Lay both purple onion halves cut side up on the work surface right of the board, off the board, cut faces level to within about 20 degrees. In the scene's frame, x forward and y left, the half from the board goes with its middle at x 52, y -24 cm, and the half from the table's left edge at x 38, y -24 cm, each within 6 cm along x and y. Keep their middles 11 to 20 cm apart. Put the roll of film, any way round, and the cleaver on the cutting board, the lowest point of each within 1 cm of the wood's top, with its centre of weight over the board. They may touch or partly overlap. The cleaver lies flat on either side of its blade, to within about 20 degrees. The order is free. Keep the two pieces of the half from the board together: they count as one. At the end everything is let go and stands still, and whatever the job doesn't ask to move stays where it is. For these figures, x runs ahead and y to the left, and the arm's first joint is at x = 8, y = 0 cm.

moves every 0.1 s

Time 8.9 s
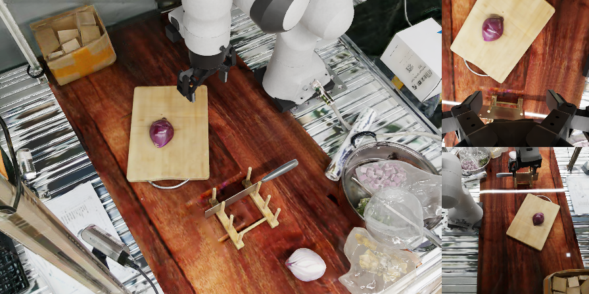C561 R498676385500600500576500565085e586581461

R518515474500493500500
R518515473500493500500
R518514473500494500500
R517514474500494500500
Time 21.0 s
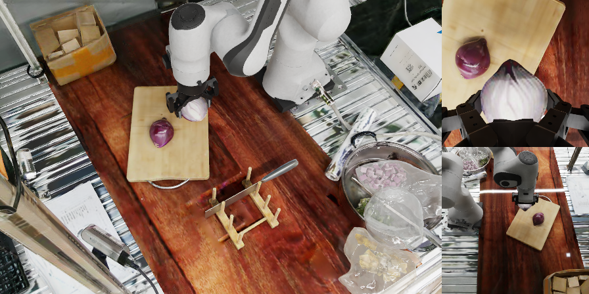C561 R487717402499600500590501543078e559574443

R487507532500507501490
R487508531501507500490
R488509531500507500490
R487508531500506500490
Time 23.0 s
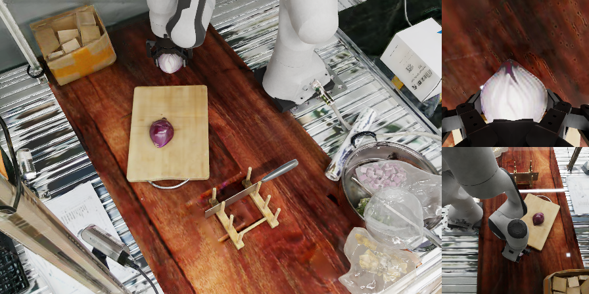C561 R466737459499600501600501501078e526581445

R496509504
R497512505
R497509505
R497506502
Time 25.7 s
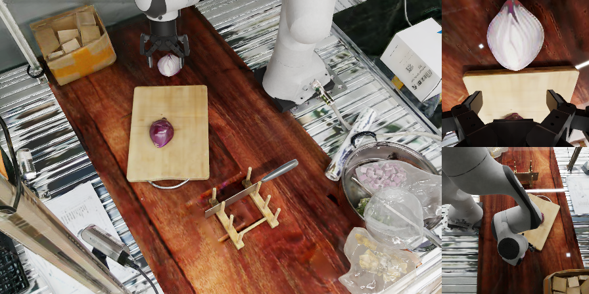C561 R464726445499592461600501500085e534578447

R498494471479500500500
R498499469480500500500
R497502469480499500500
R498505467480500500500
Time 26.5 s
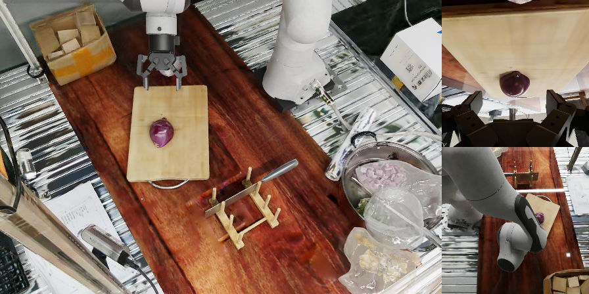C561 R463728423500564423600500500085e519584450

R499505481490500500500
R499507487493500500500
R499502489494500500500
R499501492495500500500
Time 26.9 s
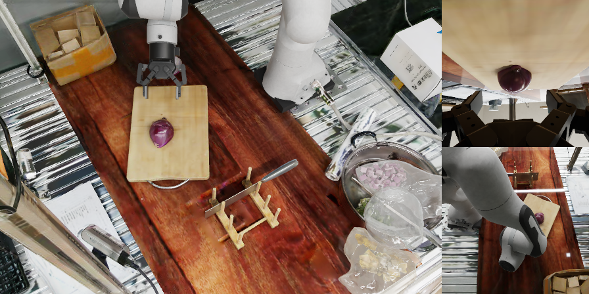C561 R462730417500556417600500500085e513588451

R499502492496500500500
R499503493496500500500
R500503493496500500500
R499502493496500500500
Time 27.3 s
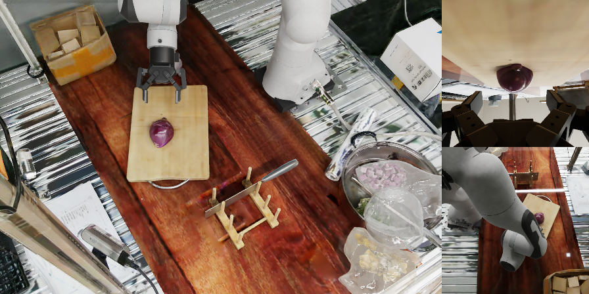C561 R462731415500552414600500500085e510590452

R499501494497500500500
R500500497
hold
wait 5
R501504491
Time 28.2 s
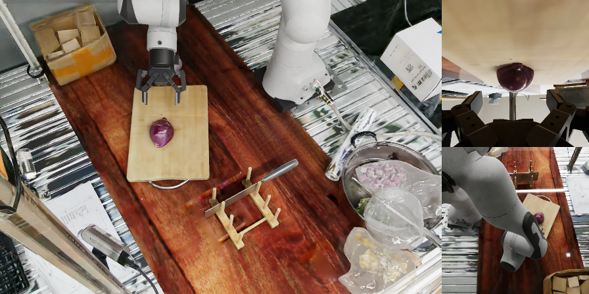C561 R462732413500550413600500500085e509592452

R501509483
R500515475
R499517475
R498514480
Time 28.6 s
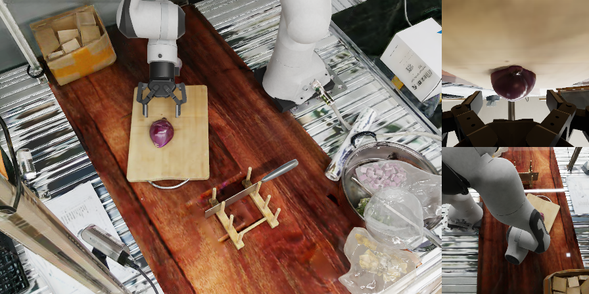C561 R463736404500550413600500500085e505594449

R498511483
R499510486
R499509486
R499509487
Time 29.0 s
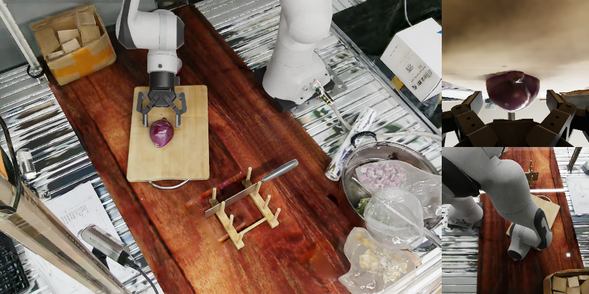C561 R463740398500550413600500500085e502596447

R498508488
R498505494500500500460
R499503498500500500460
R499501501500500500460
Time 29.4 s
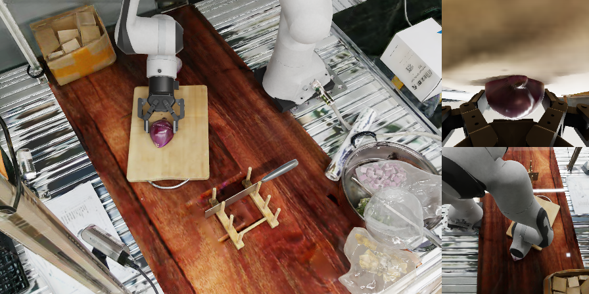C561 R462741396500550413600500500070e502597446

R500501500500500500460
R499491502503500501460
R497480505505499501460
R495464507508499502460
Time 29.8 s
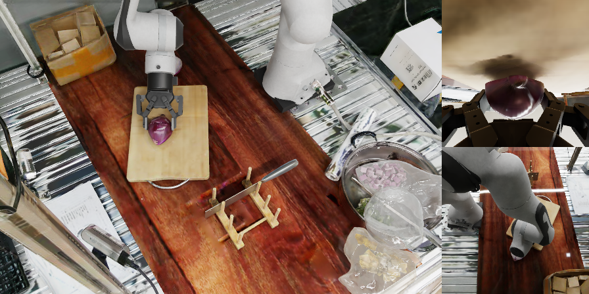C561 R461736397500554416600502501068e506593446

R494456508510499502490
R496465508509499502490
R498474505506499501490
R500491503
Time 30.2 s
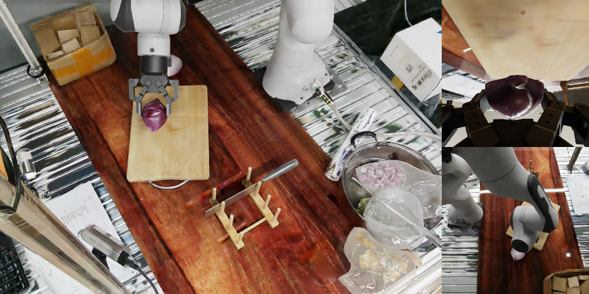C561 R459723400499562422600504502068e521583443

R501499502
hold
hold
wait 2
R495497506507499502490
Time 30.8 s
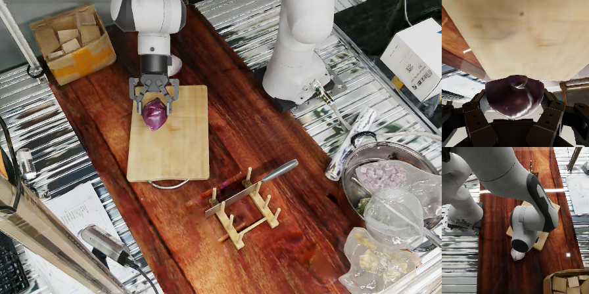C561 R459723401499563423600505503068e522583443

R491495512514498503490
R488491515519498504490
R490491514519498504490
R490496518519498505490
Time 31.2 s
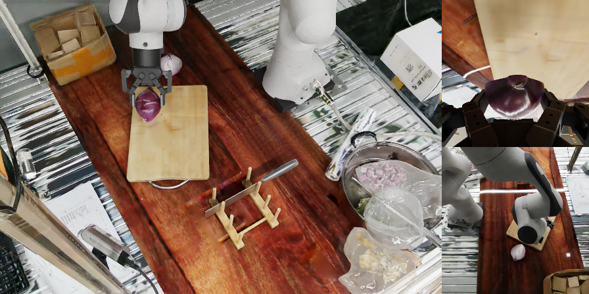C561 R454720407496581441599510508068e530579441

R489496518519498505490
R489496518520498504490
R490496517520498504490
R489497518520498505490
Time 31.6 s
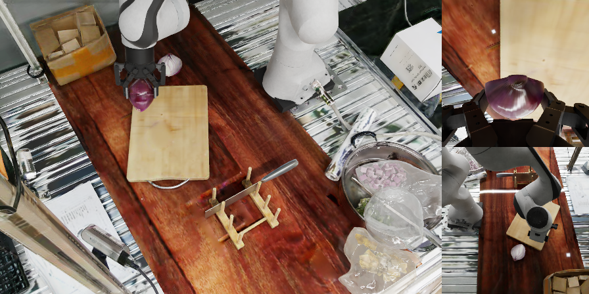C561 R449719414491593465598514515068e533578439

R488499519520498505490
R488501520520498505490
R488501519520498504490
R488502519518499504490
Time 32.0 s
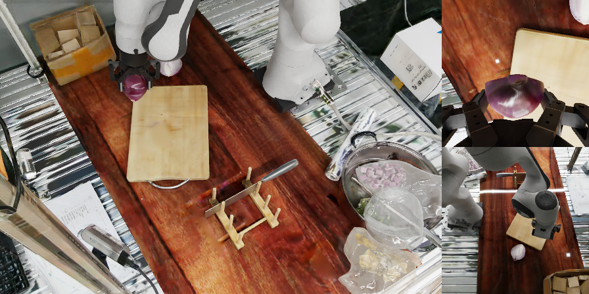C561 R444719421486599491596516522068e533578439

R492502513513500503490
R489502513513499504490
R489502514515498504490
R490501513513499504490
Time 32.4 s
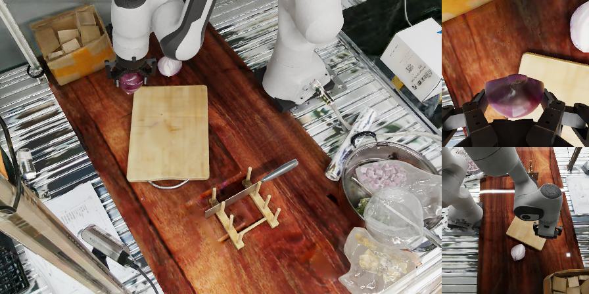C561 R440720427481598510595516527068e530579439

R490502513513499504490
R488501515516498505490
R484503520521498506490
R484503518520498506490
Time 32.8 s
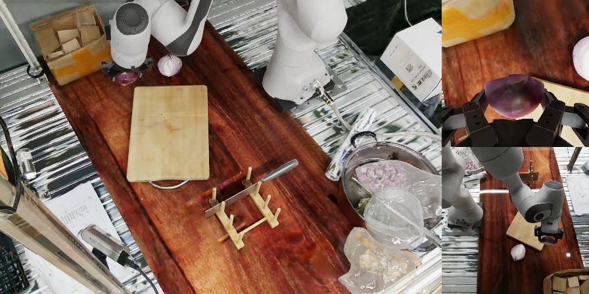C561 R435721434474591532593514534068e526581436

R485503517519498506490
R485504518519498506490
R485506518519498506490
R486509516519498506490
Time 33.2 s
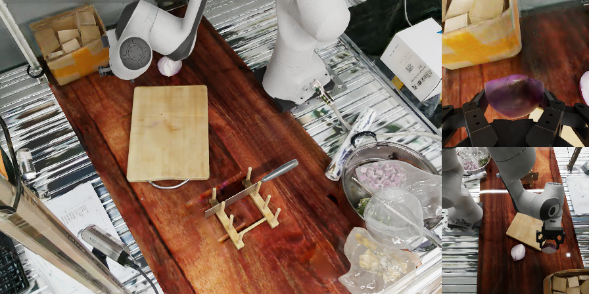C561 R430723441466577555591511541068e520585430

R486510515519498506490
R487513514520498506490
R487516514519498506490
R488521513519497506490
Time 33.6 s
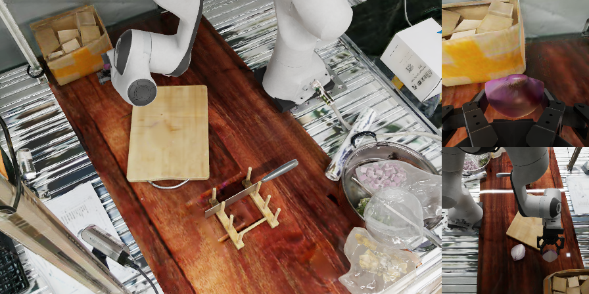C561 R425728448459555573589505546068e511595420

R489524512519497505490
R490526510516498505490
R491526507513498504490
R495521504507499502490
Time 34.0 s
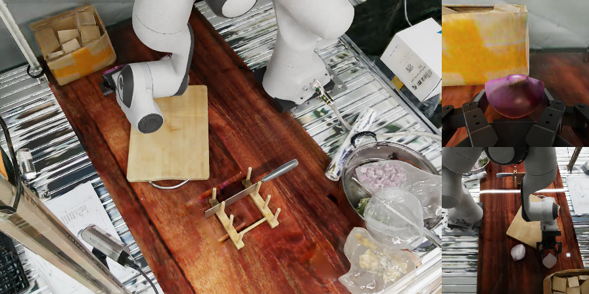C561 R422739451454536581587500549068e502609409

R497517503503500501490
R499508500500500501517
R500503500500500500517
R501500500500500500517
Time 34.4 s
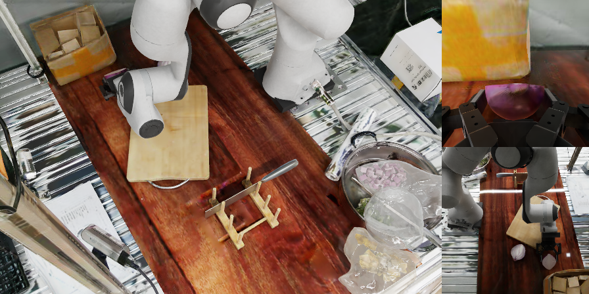C561 R421742452454534582587500549078e500612407

R500500500500500500512
R505495492496500498500
R509489485491500495500
R510487486486500491500
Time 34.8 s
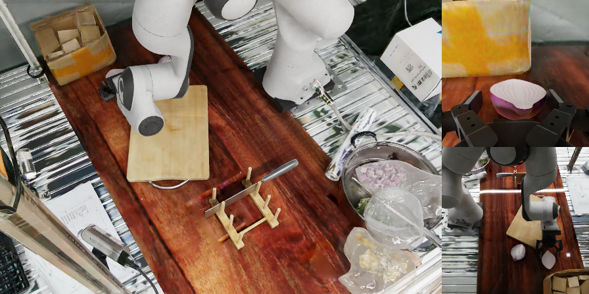C561 R423740447455543578587500550085e502608410

R507489494484501490500
R504497500483501490500
R503498499484500490500
R503497497484500490500
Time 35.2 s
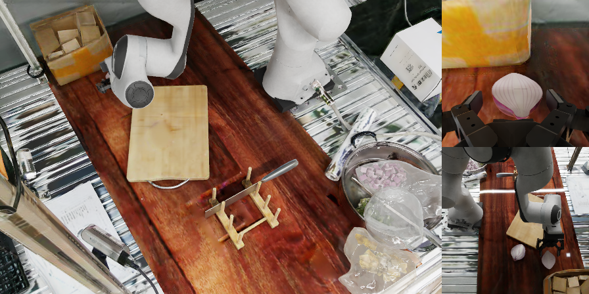C561 R424737446463565566587500549085e506597422

R503496498484500490500
R502497499483500490500
R503497498483500490500
R504497497485500491500
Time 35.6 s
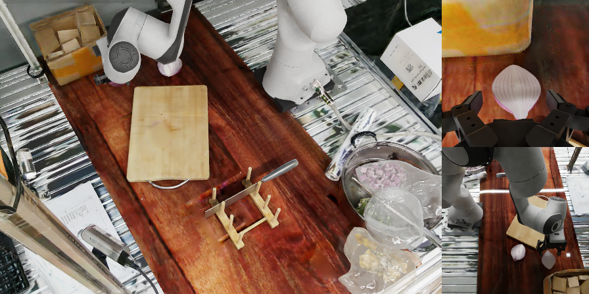C561 R424735446472583548587500550085e508593431

R503497497487500492500
R503499497493500496500
R501500498
R502501498
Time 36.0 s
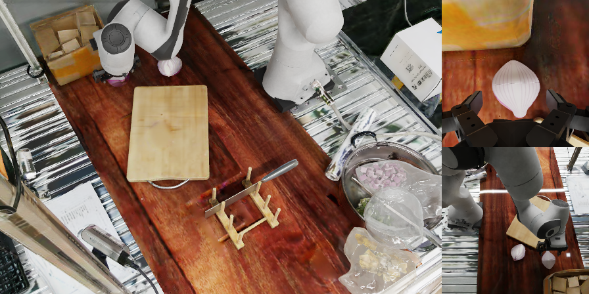C561 R425735445477588540587500550085e509591435

hold
hold
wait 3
R498506504501499504500
R496511509503497509500
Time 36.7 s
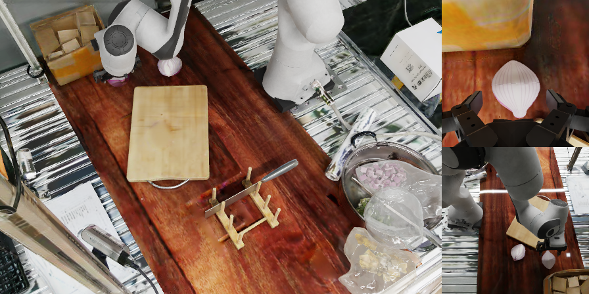C561 R425736446473587541586503550085e509592434

R494517513504496511500
R493517512503497511500
R493509507502498507500
R494507504501498503500
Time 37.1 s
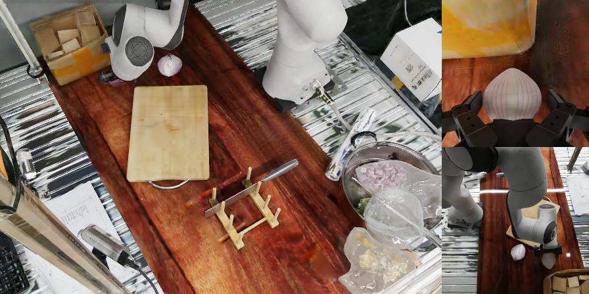C561 R423742450462582543584510554085e504597430

R494507504
R495506503
R498504502500500501460
R499499499500500501460
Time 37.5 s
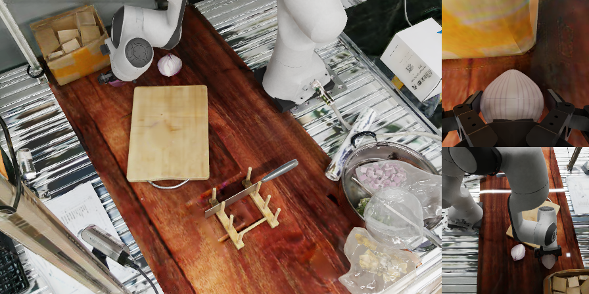C561 R422744451461581543583511554077e502598430

R499499499500500501460
R500500500500500500460
R500497500506501501460
R500494499512503503460
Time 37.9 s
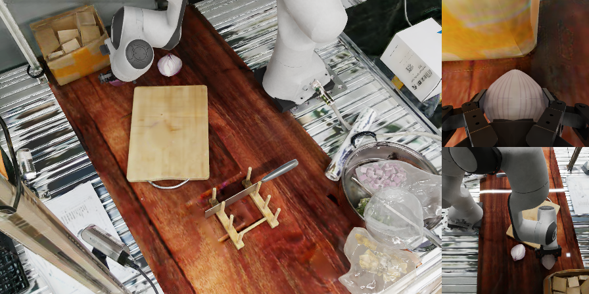C561 R422743452460579547584510554069e503598429

R501493496517504505460
R502494493517503506490
R501496497517504506490
R501498499516504505490
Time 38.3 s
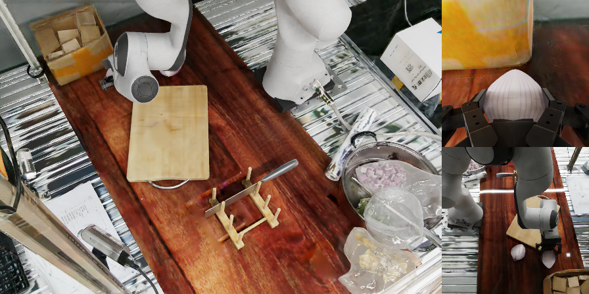C561 R422740450458561567586503552069e504601419

R499501497514503504490
R499503497512503504490
R499502499506502502516
R499500500501501501516
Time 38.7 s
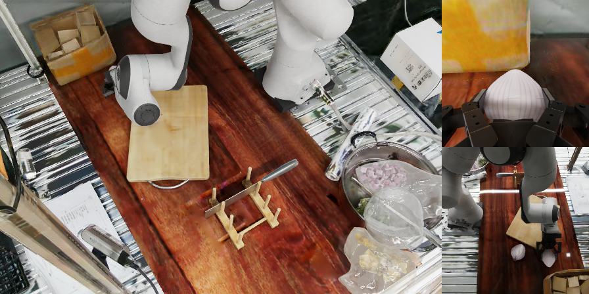C561 R423742449457549576587499549072e502606412

R499498500499500500516
R500499501500500500511
hold
hold
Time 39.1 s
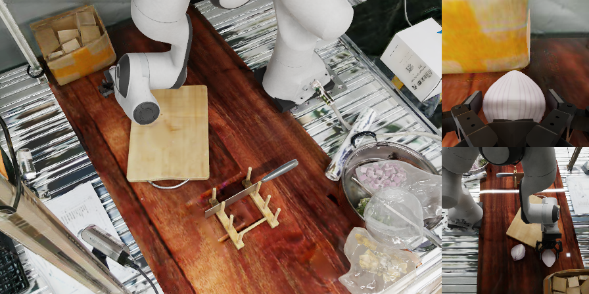C561 R422741450457550575587500549085e503605413

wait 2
R503490494497501499500
R506480489495502499500
R511471484493504498500
R515471484492505498500
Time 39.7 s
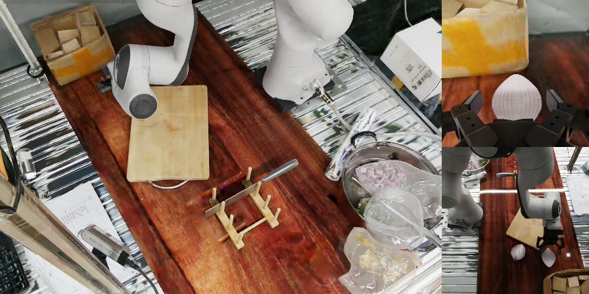C561 R425733445460556573589503546085e508598417

R519478483490506497500
R522480482488506496500
R526484483487507495500
R528486482486508496500
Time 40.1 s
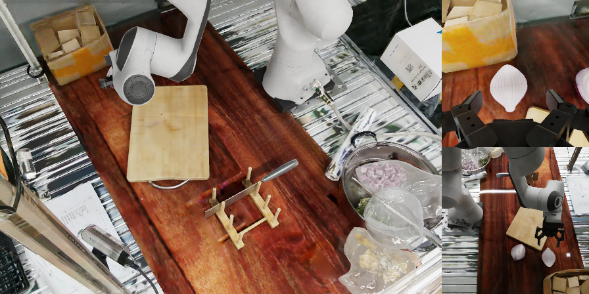C561 R433725437469569566593506537085e518588424

R529490481485508496500
R529490481484508496500
R529490482484508496500
R530490482484508496500
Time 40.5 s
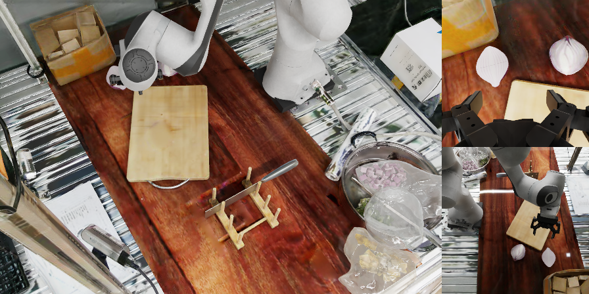C561 R445721429480583552597509523085e528581431

R530490481484508495500
R530490481484508495500
R529490481484508495500
R530492480484509495500
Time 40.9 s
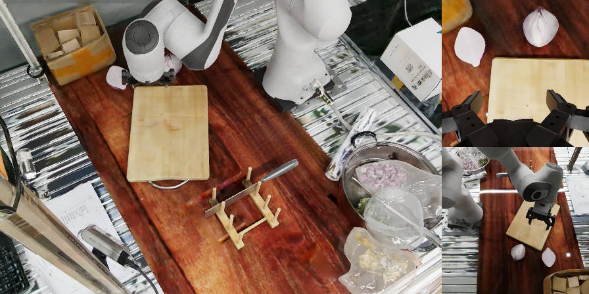C561 R457717421491594534599507509085e539577437

R530493480484509494500
R530493480485509493500
R531494480485510492500
R531495480485510491500
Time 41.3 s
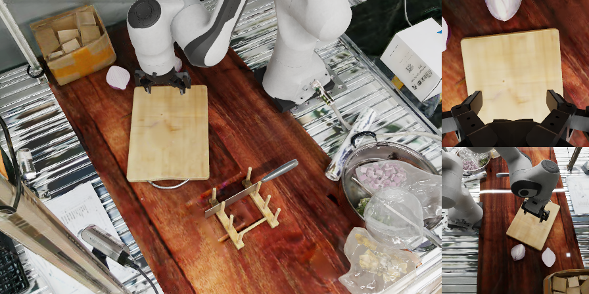C561 R469715413504599514600497494085e547575442

R530496481486510490500
R530497481486510490500
R529498481487510489500
R529498481487511489500
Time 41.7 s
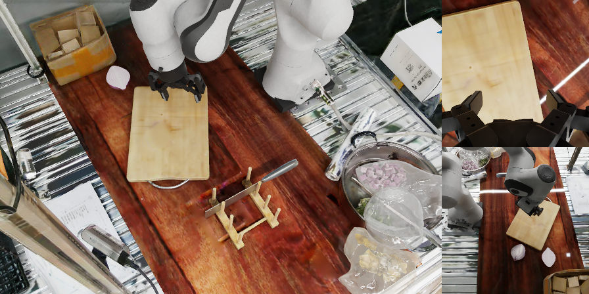C561 R480714407517598496597482482085e551574445

R528499482487510488493
R527500482487510489493
R527502483488510488492
R526502484489510487500
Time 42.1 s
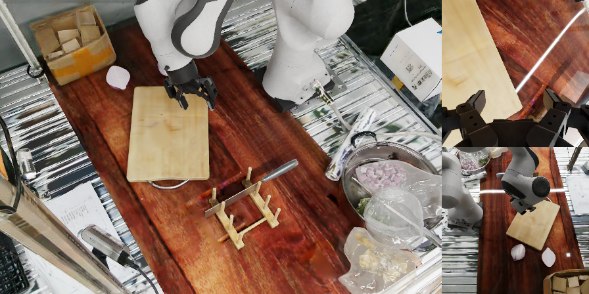C561 R493714399534590474587459471077e552574446

R525502484489510487495
R523504484490510487500
R524505485490510486495
R524505484490509486500
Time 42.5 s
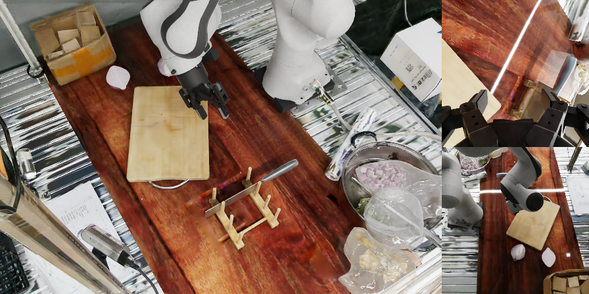C561 R504716393546577456571438467071e548575444

R522504485490509487500
R523505485490510487500
R523505485490510486495
R523505486490510486495
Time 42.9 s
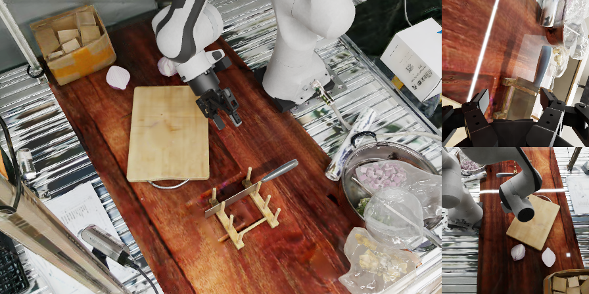C561 R514717387553559440551421467067e540577439

R522505485490509487491
R522505484490510487494
R522507482490510487500
R521509481491509487500
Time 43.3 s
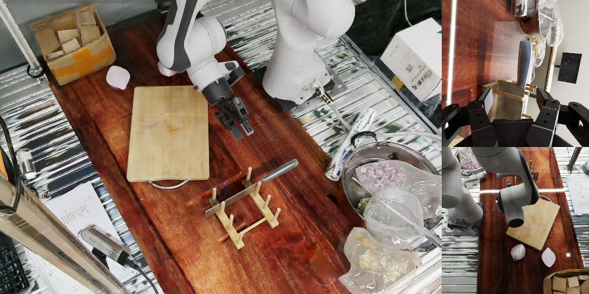C561 R523719381554541427532409473059e531580431

R512507487495506493500
R508507487496504495500
R506504486496505495500
R511507485495505494500
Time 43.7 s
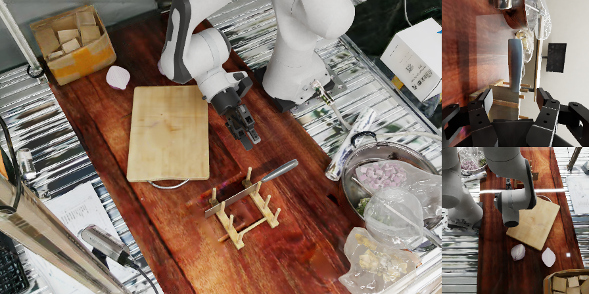C561 R529720375553529420519404478059e523585424

R507509490497504497500
R502504491498503498500
R501502492498502498500
R502504493498502498500
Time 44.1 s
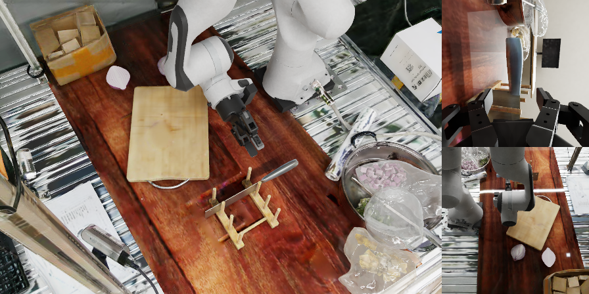C561 R532723371551524417513403480059e518589419

R502505493
R501504493499502499500
R502502493
R501504495499502499500
